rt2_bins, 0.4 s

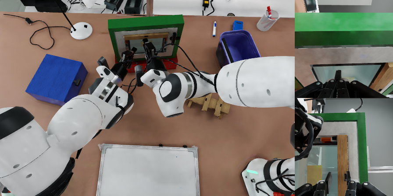R 531 12 268, 94 34 1, -1 0 100, 33. L 559 69 185, 88 -48 5, -4 2 100, 1. Camera 0 2 927, 38 0 -93, 1 -100 1

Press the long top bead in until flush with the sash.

0 128 128 128 128 128 128 160 128 128 128 128 128 128 255
